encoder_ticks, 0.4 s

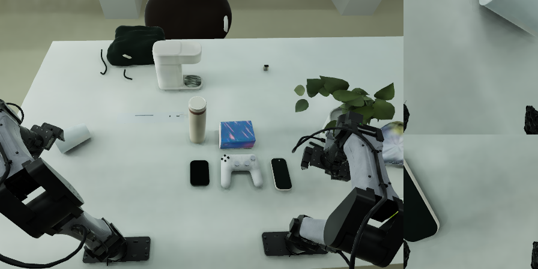R joints -25 74 58 -69 0 -1, 199 -373 112, 7 -4 -100, -41 -91 1, 94. L joints 42 93 87 -75 10 -26, 256 473 175, 23 -3 -97, 89 -39 22, 93. Camera -118 35 826, 55 -3 -83, -4 -100 2
1766,2891,2704,1268,2052,2031,94,2527,3102,3040,1189,2163,1752,93

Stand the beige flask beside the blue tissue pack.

1633,2833,2725,1257,2046,2021,94,2538,3220,3147,1148,2211,1595,94
